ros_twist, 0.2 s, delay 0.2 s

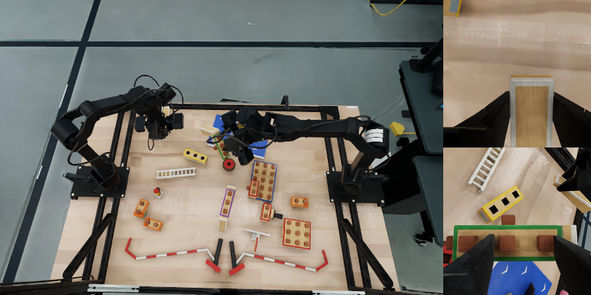R 114 21 180, 11 73 -67, 73 39 56, 45. L 209 260 78, 2 -11 -99, -5 99 -11, 31. Camera -307 13 1034, 42 1 -91, 2 -100 0

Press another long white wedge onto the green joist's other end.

right_twist: {linear: {x: 0.006, y: 0.001, z: 0.001}, angular: {x: 0.03, y: 0.37, z: -0.44}}
right_gripper: {position: 0.000}
left_twist: {linear: {x: -0.008, y: -0.033, z: 0.038}, angular: {x: -0.20, y: 0.04, z: 0.39}}
left_gripper: {position: 0.000}
